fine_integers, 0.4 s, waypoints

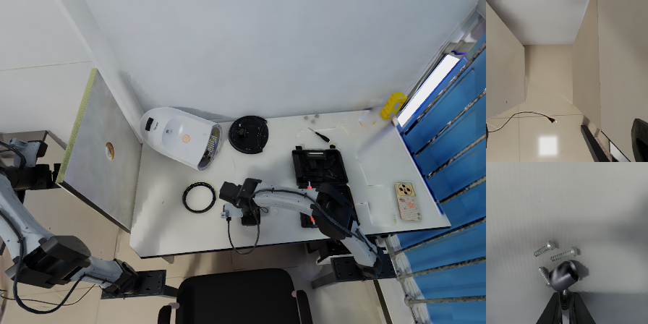R 200 -20 14, -1 -3 -100, 100 -5 -1, 9. L 273 568 300, 47 -1 -88, 0 -100 1, 98. Camera -102 15 956, 51 -2 -86, -6 -100 -1
20036,-1993,1369,22592,21598,-380,892,27277,56751,29999,30366,95,7551,9820

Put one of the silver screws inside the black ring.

20097,-1924,2489,22592,21598,-380,0,27283,56748,30016,30362,96,7562,9820
